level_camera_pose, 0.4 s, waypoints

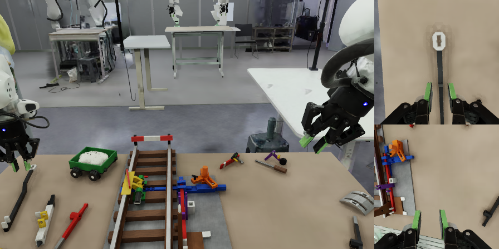R 284 317 552, -39 90 21, 91 41 -3, 28. L -520 484 719, 1 100 -1, 97 -1 23, 25. Camera 557, 0 43 90, 100 1 0
R571579388461590521591541497028 L370621430501600499597499523025

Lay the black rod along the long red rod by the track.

R572579387461590522592540498027
